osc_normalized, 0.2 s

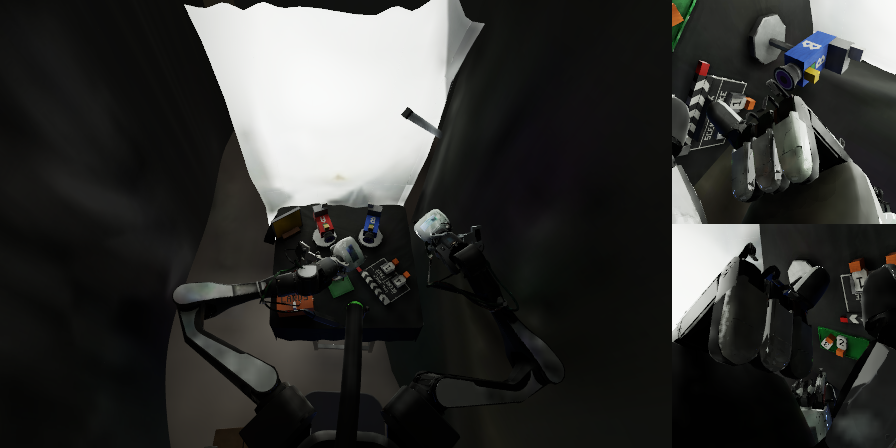R 423 -272 231, 0 0 -100, -92 -40 0, 27, tips 33 97 65, 35 45 71, 21 72 4, 37 72 -9, 51 70 -22. L 392 21 141, -8 -5 -100, 60 -80 0, 20, tips 27 -96 81, 26 -49 82, 14 -73 20, 29 -74 7, 44 -78 -6. Camera -118 18 1182, 54 2 -84, 1 -100 -1

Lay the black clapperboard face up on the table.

[0.000, 0.000, 0.000, 0.000, 0.000, 0.000, 0.30, 0.000, 0.000, 0.000, 0.000, 0.000, 0.000, 0.000, 0.000, 0.000, 0.000, 0.000, 0.000, 0.000, 0.000, 0.000, 0.015, 0.144, 0.092, 0.035, -0.039, 0.008, 0.46, 0.000, 0.000, 0.000, 0.000, 0.000, 0.000, 0.000, 0.000, 0.000, 0.000, 0.000, 0.000, 0.000, 0.000, 0.000]
